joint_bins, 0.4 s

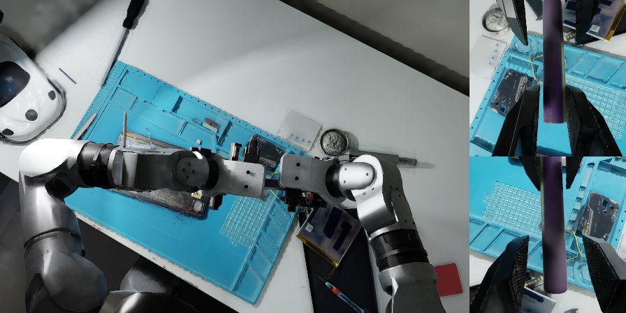R joints -88 -45 90 24 46 1 64, 283 -26 105, -23 55 -80, 93 37 -1, 41. L joints -54 56 -43 -33 -59 63 -7, 262 21 109, 33 -58 -74, -92 -36 -13, 18. Camera 153 0 861, 17 9 -98, 49 -87 0

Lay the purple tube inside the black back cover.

128 128 128 130 128 127 129 0 128 128 128 128 128 128 128 0
